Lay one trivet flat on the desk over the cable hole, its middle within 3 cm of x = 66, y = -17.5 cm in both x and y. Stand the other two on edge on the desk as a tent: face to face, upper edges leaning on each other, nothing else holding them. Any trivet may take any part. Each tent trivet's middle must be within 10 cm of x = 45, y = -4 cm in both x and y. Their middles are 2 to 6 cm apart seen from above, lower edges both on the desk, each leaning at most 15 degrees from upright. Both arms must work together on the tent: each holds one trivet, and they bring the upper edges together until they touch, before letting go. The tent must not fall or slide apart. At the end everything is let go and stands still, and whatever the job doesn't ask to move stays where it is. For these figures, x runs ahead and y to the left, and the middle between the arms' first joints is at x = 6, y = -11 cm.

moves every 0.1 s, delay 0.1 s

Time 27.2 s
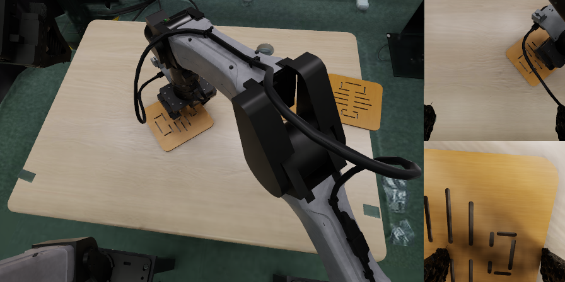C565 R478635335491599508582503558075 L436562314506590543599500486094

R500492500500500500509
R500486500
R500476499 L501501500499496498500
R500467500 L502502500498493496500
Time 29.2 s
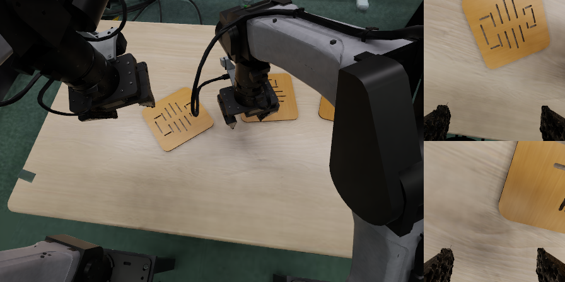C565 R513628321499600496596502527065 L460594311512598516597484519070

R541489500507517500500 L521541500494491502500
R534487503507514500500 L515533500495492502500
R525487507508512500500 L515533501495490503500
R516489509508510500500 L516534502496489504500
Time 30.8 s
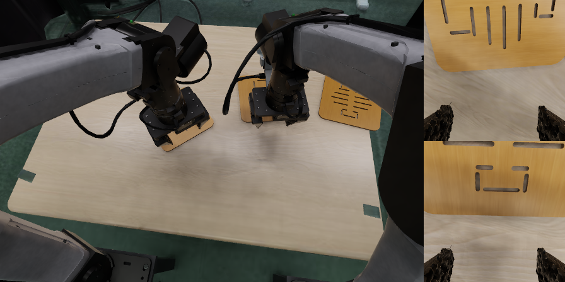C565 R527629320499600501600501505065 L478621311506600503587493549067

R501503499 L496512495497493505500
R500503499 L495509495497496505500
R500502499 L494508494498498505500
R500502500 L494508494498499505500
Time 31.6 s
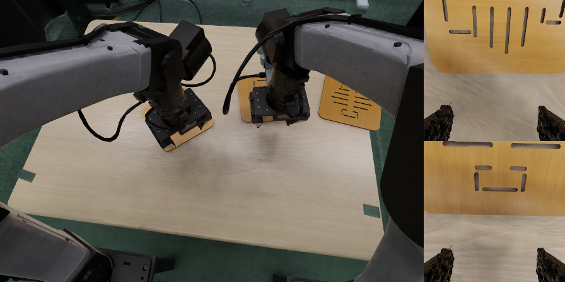C565 R528629320499600502600500505065 L478624311504600502584495554067

L496504495498500503500
L497501495
L497500496
L498499497
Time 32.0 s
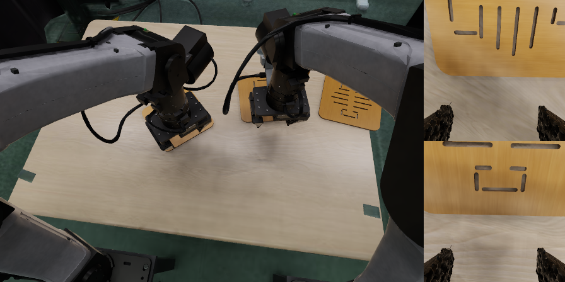C565 R528629320499600502600500504065 L477625311501600502584498555067

L498499497
L498499497
L499499498
hold
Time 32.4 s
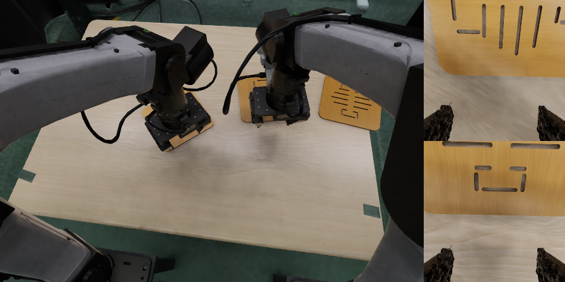C565 R528629320499600502600500504065 L477625310501600501584499555067

hold
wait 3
R501506500
R501511500
R502515500499501500500
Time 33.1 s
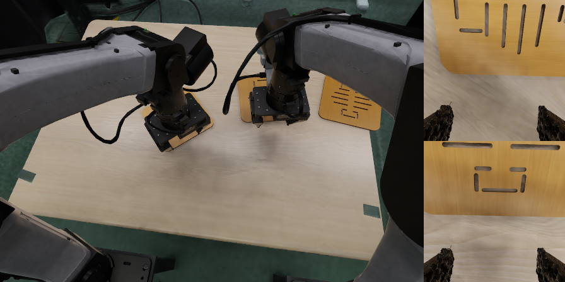C565 R528629321499600502600501504065 L477625310501600500584499555067

R501516499
R501514499
R500512499
R500511499
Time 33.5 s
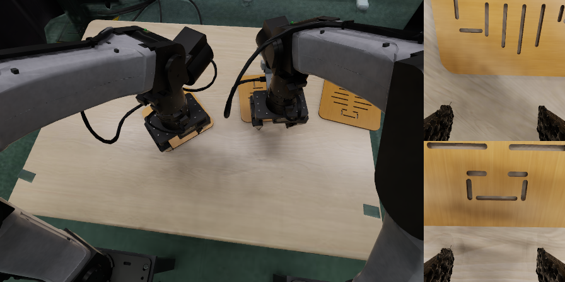C565 R528633321500600501600500504065 L477625310501600500584499555067

R500510499
R500509499
R500509498
R500507498
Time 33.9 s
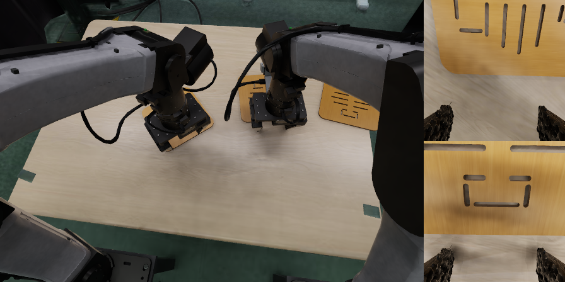C565 R528636321500600502600500504065 L477625310501600500584499555067

R500505497
R500504498
R500504498
R500504497
R500504498
R500504498
R500504498
R499504500
R499503502
R499503505
R499504508
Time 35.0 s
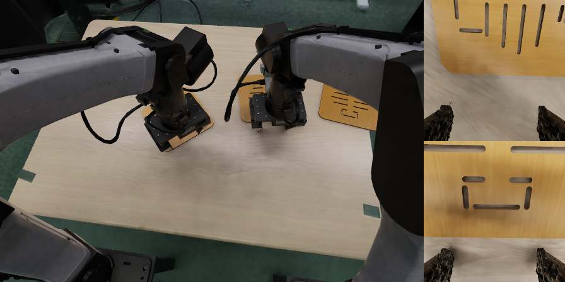C565 R528636321500600502600500504065 L477625310501600500584499555067

R499504512
R499504513
R499505514499501499500
R498505515
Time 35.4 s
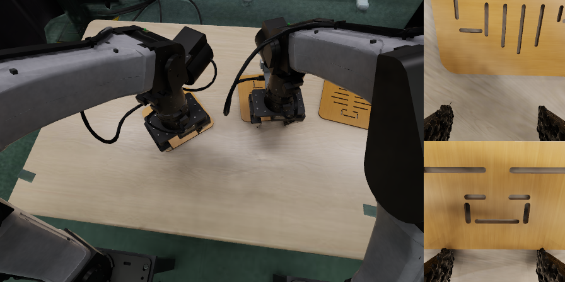C565 R528636325499600502600500503065 L477625310501600500584499555067

R498505517499502499500
R498505520
R499504521500503500500
R499503520499503500500
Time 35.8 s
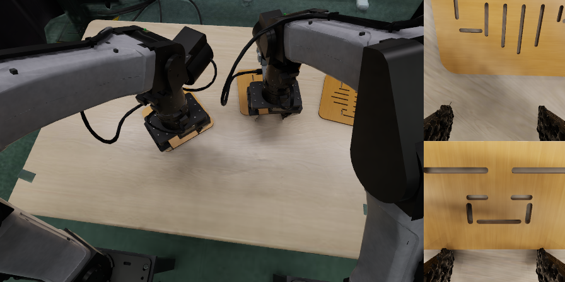C565 R527636330500600501600500502065 L477625310501600500584499555067

R499503521499504500500
R499502520498504500500
R499502518498503500500
R500503517497503500500
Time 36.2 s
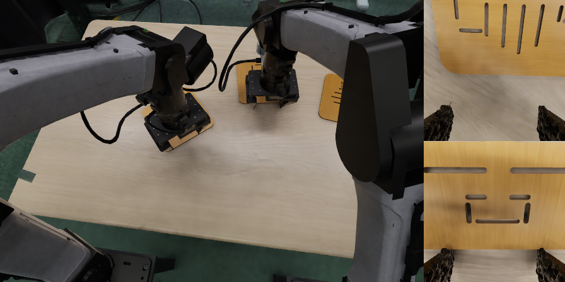C565 R527636338500600503600500500065 L477625310501600500584499555067

R500504516497503500500
R500504516497503500500
R500505515499503500500
R500506515501502500500
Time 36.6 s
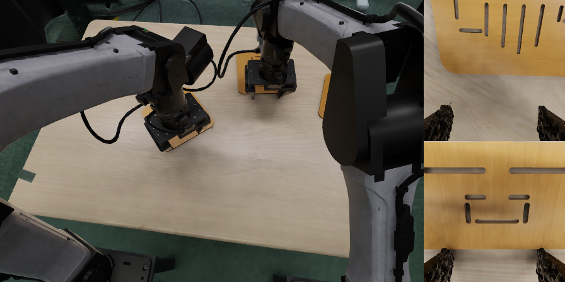C565 R527636345500600504600500498065 L477625310501600500584499555067

R500507516503502500500
R500507520505502500500
R501508524507502500500
R501509527508503499500
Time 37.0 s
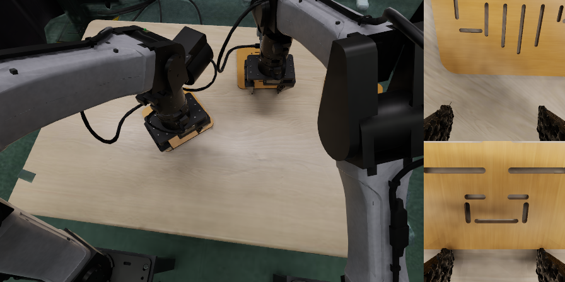C565 R527636348500600506600500497065 L477625310501600500584499555067

R501509529509503499500
R501509531510503499500
R501508524508502499500
R501508523507502499500
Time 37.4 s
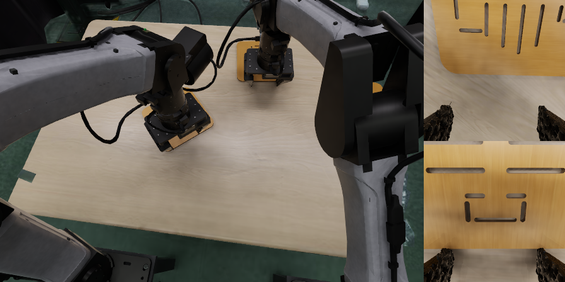C565 R527636355500599513600500496065 L477625310501600500584499555067

R501510522507502499500
R502511522507502499500
R502511517505502499500
R502511516504502499500
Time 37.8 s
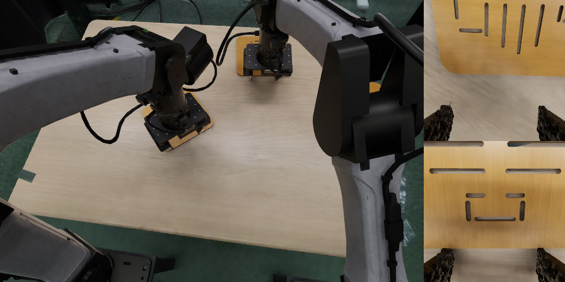C565 R527636359501598519600500495065 L477625310501600500584499555067

R502512516504502499500
R502511515504502499500
R502513515504503499500
R502512514504503500500
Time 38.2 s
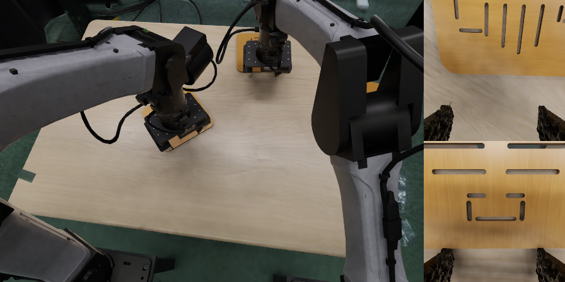C565 R527636362501597522600500495065 L477625310501600500584499555067

R502512512503502500500
R502512508
R502513506
R502513505
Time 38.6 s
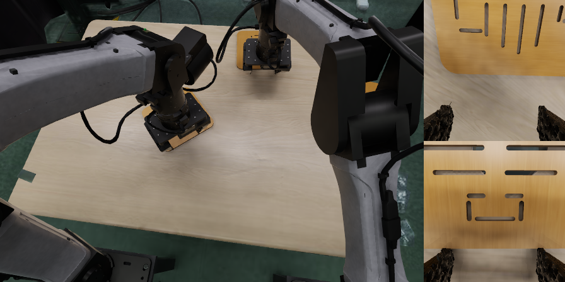C565 R527636364501597525600500494065 L477625310501600500584499555067

R500500500500500500500
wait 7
R500499500 L504505501
R500498500 L509510501
R500492500 L512516501
R500487500 L515521502500501499500
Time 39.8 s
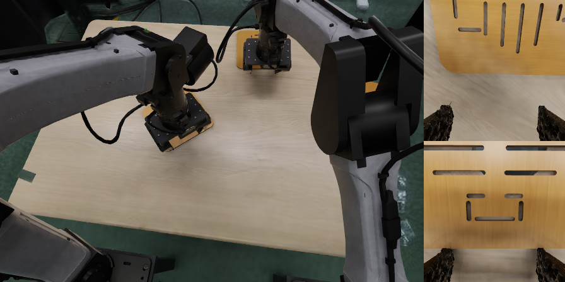C565 R527636365501597526600500494065 L478625310501600501584499554067

R500480501 L512525502
R500477502 L508526501
R499477501 L506524499
R500480500 L505522499
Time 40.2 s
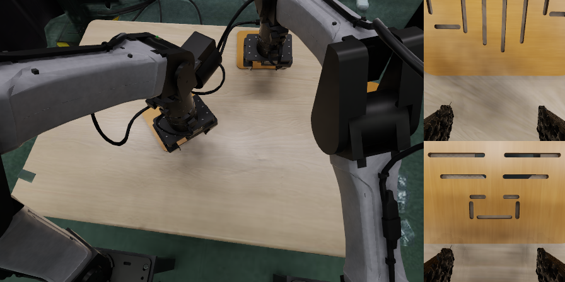C565 R527632365501597526600500494065 L481628311502600502585497553067

R500482499 L504520499
R500485500 L502521498
R500488500 L502522497497500502500
R499489501 L501521496497500502500
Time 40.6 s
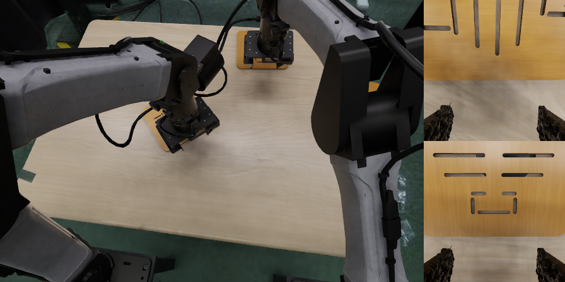C565 R527630364502597525600500494065 L482630311502600503585496553067

R499488503 L501521497497500502500
R499488503 L501520497
R499490503 L501519497
R499494501 L500517496
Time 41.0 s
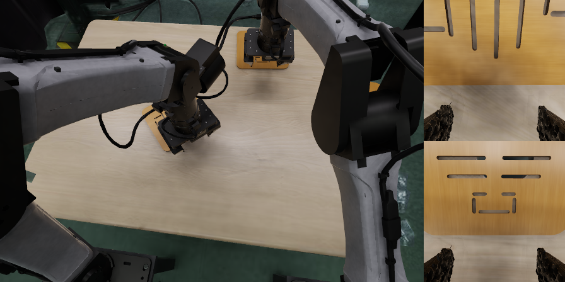C565 R527629365501597525600500494065 L482632311502600502585497553067

R500496500 L500515496
R500496501 L500515495
R500497501 L500515495
R500497501 L500515495
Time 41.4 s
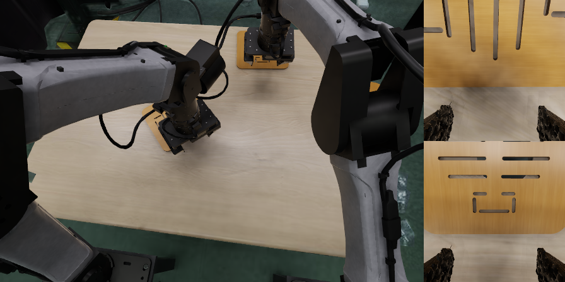C565 R527628365501597525600500494065 L482633311502600502585497553067

R500497501 L500512496
R500498501 L500507498
R500498501 L500502500
R500498501 L500502500
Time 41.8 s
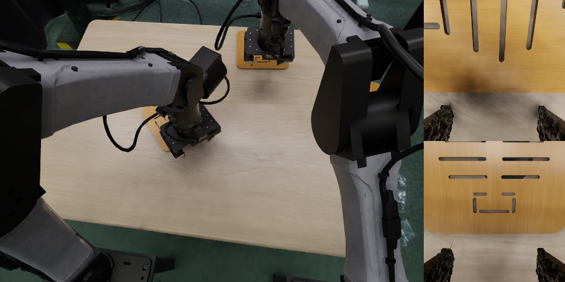C565 R527628365501597525600500494065 L482636310501600500585499553067

R500498501 L500502500
R500498501 L500502500
L500502500
L499502502
L498502503
L496502506
L495501509
L494501512500499500500
L493501516500497500500
L492500521501495500500
L492500523501493500500
L491501525501491500500
L491501527501489500500
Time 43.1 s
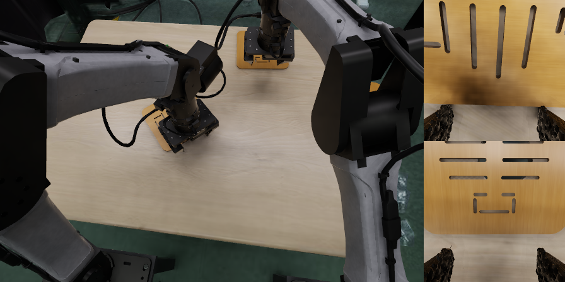C565 R527628365501597525600500494065 L481636314502600499582499557067

L489501529501487501500
L488501529501486501500
L486500529501485501500
L484501529501485501500
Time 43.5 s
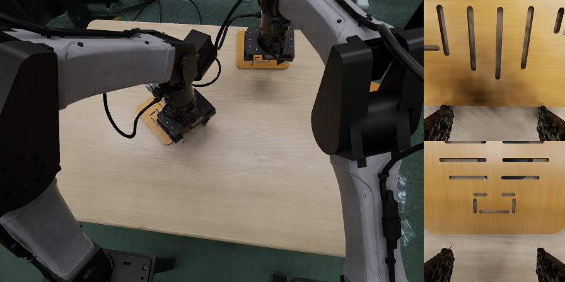C565 R527628365501597525600500494065 L479636320502600499575499566067

L483503528501486501500
L482503527501487501500
L481500526501489502500
L479499525500490502500
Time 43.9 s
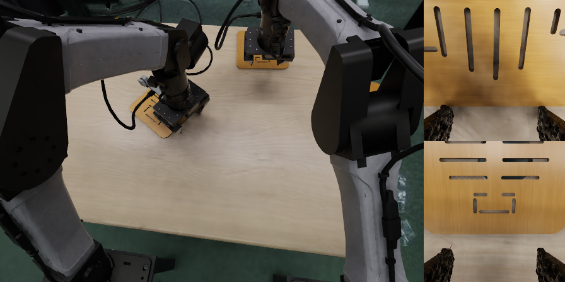C565 R527628365501597525600500494065 L477635327503600500566498575067

L478499525501490502500
L476498522500490503500
L476499520500491503500
L475499520500491503500
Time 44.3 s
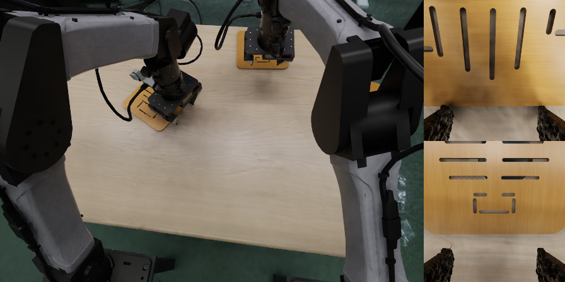C565 R527628365501597525600500494065 L473635333504600501559497580067

L474501519499491503500
L473501519499490503500
L472502518499490504500
L472502516498491504500
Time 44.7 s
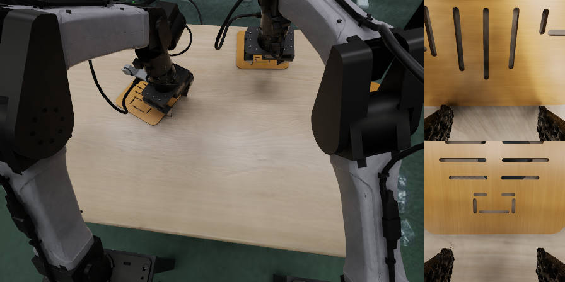C565 R527628365501597525600500494065 L468635339505600502553496585067

L471503515498491504500
L470503515498491504500
L469503514498491504500
L468503513498490504500
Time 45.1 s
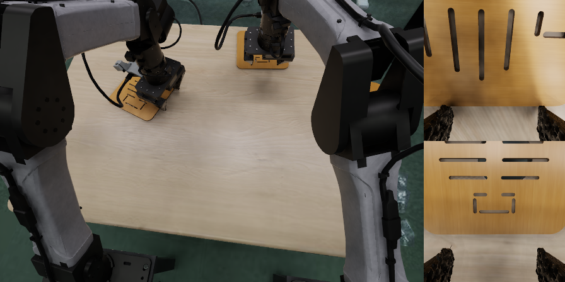C565 R527628365501597525600500494065 L464635344505600503546495589067

L468504512497490505500
L467503512497490505500
L467503511497491505500
L466503510497491505500
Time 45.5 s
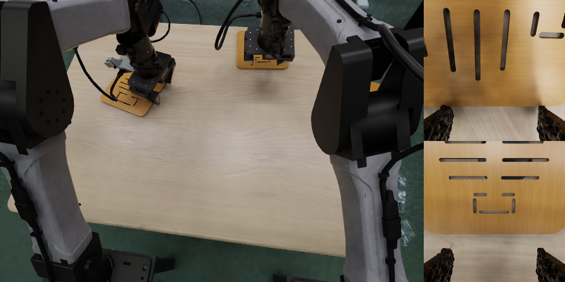C565 R527628365501597525600500494065 L459635349506600503538495592067

L465503509497491505500
L465505508497490505500
L465504507496490505500
L465505507496490504500
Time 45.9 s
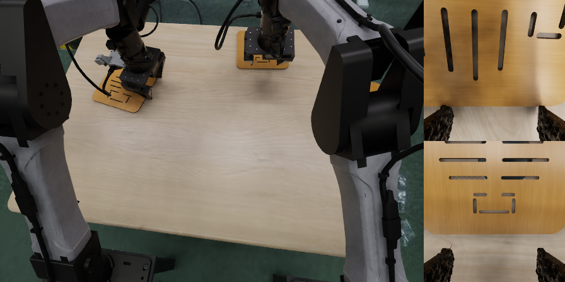C565 R527628365501597525600500494065 L453635353505600504531495595067

L465505506496490504500
L464506505496491504500
L466506504496491505500
L468507502496492505500
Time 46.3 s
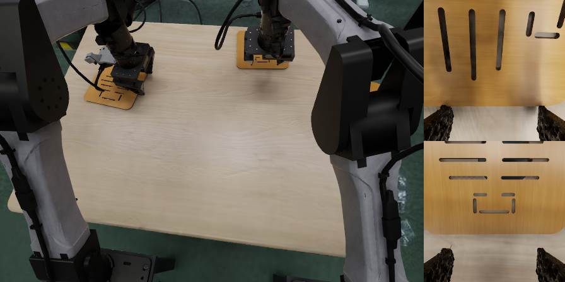C565 R527628365501597525600500494065 L446635357505600504522494597067

L471507500496493505500
L475508498496495504500
L476508498496495504500
L476509498495495504500
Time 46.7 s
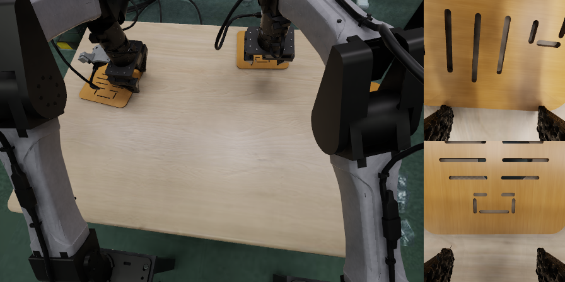C565 R527628365501597525600500494065 L443635358505600505518494598067

L475509499495495504500
L474509499495494504500
L474508497495495504500
L477508495495496504500
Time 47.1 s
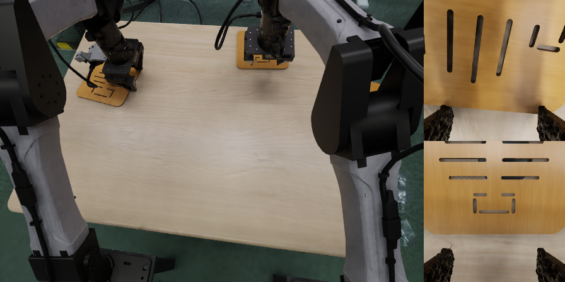C565 R527628365501597525600500494065 L440635360505600505515494599067

L480508494495497504500
L482509494495497504500
L483509494495498505500
L500500500500500500500
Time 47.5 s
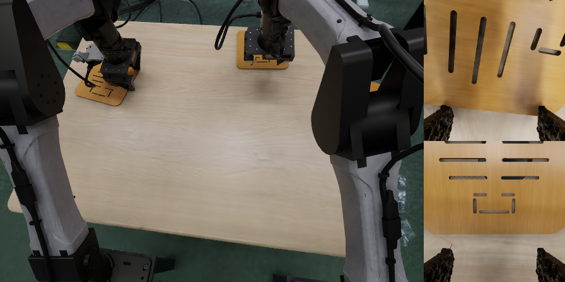C565 R527628365501597525600500494065 L439635360505600505513494599067

L500500500
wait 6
L500498499
L500495499
L501492497499504501500
L502489494497507502500
L504489489496510503500
L505490485495512504500
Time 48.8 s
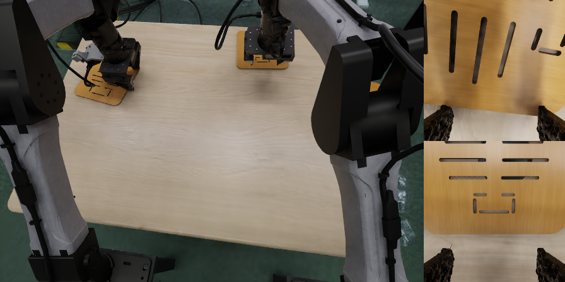C565 R527628365501597525600500494065 L439635360505600504515495599067

L504490488496511504500
L505493485495512504500
L506495484494513504500
L506496483494512504500
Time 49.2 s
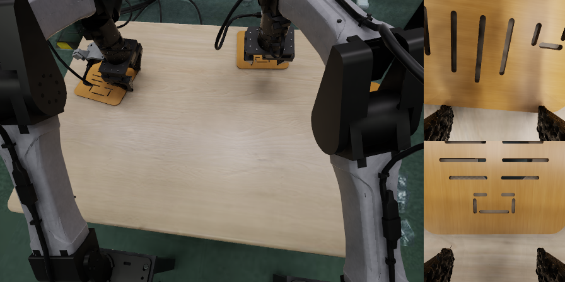C565 R527628365501597525600500494065 L439635359503600503521496598067

L506499483494510503500
L505501484494508502500
L505502484494506501500
L505504484494506501500
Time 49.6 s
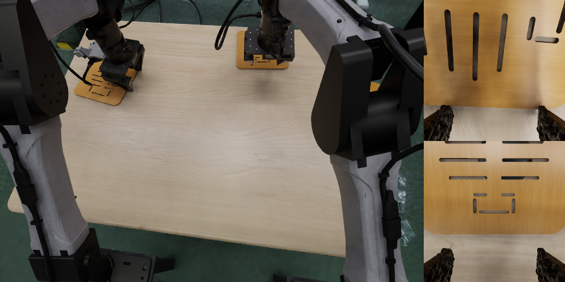C565 R527628365501597525600500494065 L439635359501600503526497596067

L505506484494505501500
L505506484494505501500
L505506484494505501500
L505506484494505501500
L505506484494505501500
L504506484494505501500
L505506484494505501500
L505506484494505501500
L504506484494505501500
L502504491494505501500
L500503499494505501500
L500497499494505501500
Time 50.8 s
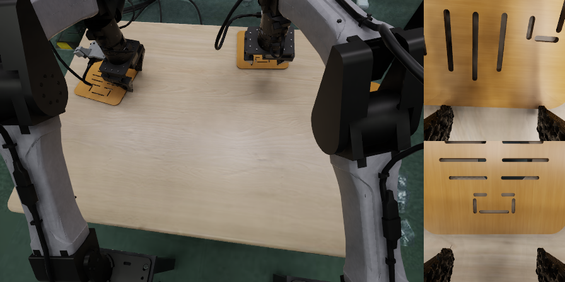C565 R527628365501597525600500494065 L439635359501600503527497596067

L500492498495504501500
L502485490495504501500
L503478486496504501500
L504478486497504501500
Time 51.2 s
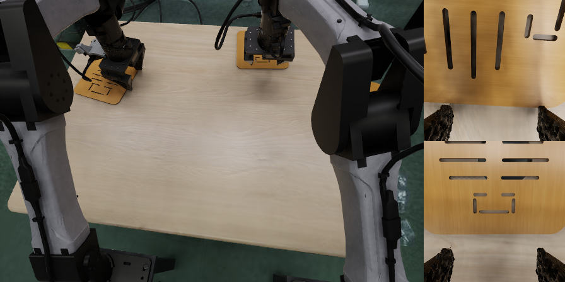C565 R527628365501597525600500494065 L439635359501600500529500596067

L505478487498504501500
L506478484498504501500
L507477483499504501500
L507476484500504501500
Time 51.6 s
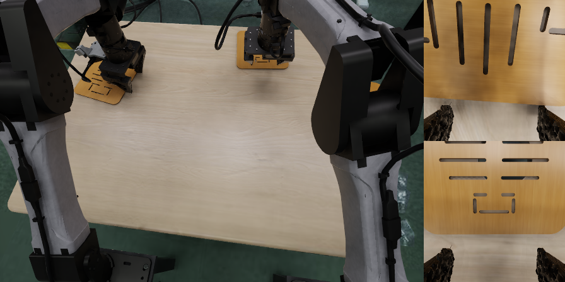C565 R527628365501597525600500494065 L440635357501600496529503596067

L507474488502504501500
L505475492502504501500
L504476495503503501500
L503477498503503501500
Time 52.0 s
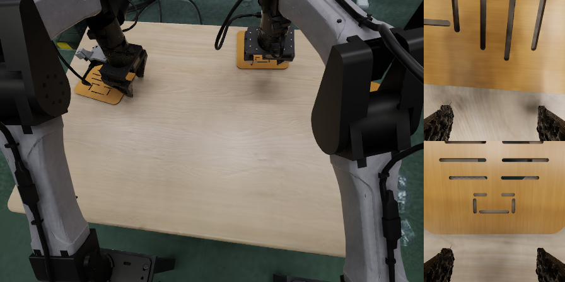C565 R527628365501597525600500494065 L441634354501600494530505595067

L503477498503503501500
L503477498503503501500
L503477498503503501500
L502479498503503501500
L500486497
